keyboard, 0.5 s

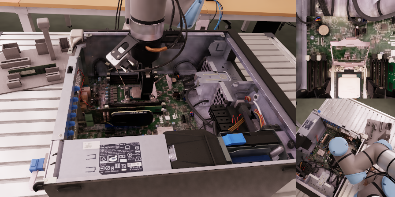R 16 431 460, 1 100 0, 12 0 -99, 68. Camera 474, 5 72 70, 100 -7 0

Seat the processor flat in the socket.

> d27 r4 w3
